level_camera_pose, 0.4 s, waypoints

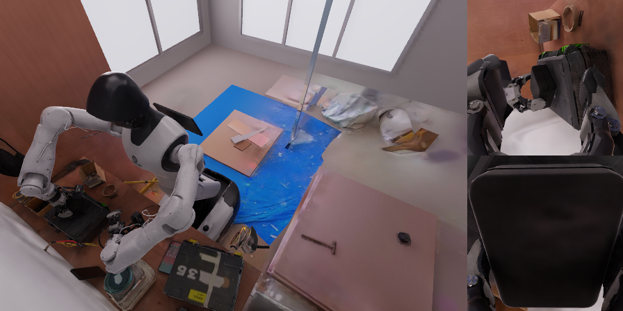R -869 1111 587, 17 98 4, 23 0 -97, 105. L -555 1030 491, -36 35 87, 21 93 -29, 65. Camera 1278, 0 76 65, 100 0 0
R283778397517598504523500403105 L361757373464535587521593471065

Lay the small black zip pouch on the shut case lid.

R283779397517598504523500403064 L361757373464535587521593471066
